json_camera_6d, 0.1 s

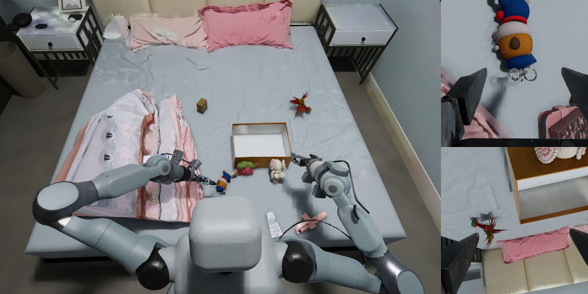R 363 32 1089, -9 -32 94, -99 -9 -12, 90. L -50 168 1144, 66 31 68, 70 9 -71, 73. Camera 1153, -2 -53 -85
{"right": {"position": [0.363, 0.032, 1.089], "rotation": [-0.124, 0.941, 0.313, -0.989, -0.090, -0.121], "gripper": 0.090}, "left": {"position": [-0.050, 0.168, 1.144], "rotation": [0.279, -0.947, 0.158, 0.697, 0.087, -0.712], "gripper": 0.073}}

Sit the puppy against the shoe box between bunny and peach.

{"right": {"position": [0.373, 0.030, 1.087], "rotation": [-0.127, 0.937, 0.326, -0.988, -0.092, -0.121], "gripper": 0.090}, "left": {"position": [-0.052, 0.168, 1.145], "rotation": [0.280, -0.947, 0.157, 0.702, 0.090, -0.707], "gripper": 0.072}}
